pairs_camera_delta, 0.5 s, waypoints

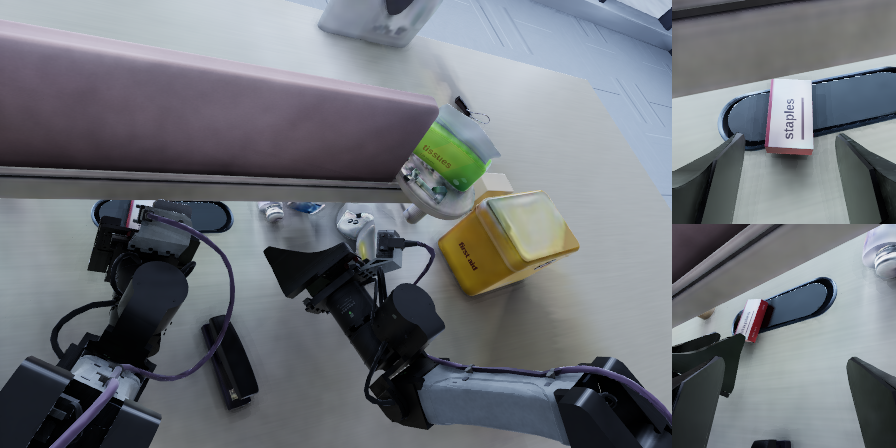R -67 50 737, -55 -74 38, 31 24 92, 86. L -267 11 715, -14 -77 63, 88 20 44, 64. Camera 700, 48 -50 -72

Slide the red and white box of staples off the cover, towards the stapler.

R: grip=+1 | L: position x=-11 y=-16 z=+35 rotation rx=-2.0 ry=+1.1 rz=+1.9 grip=-1
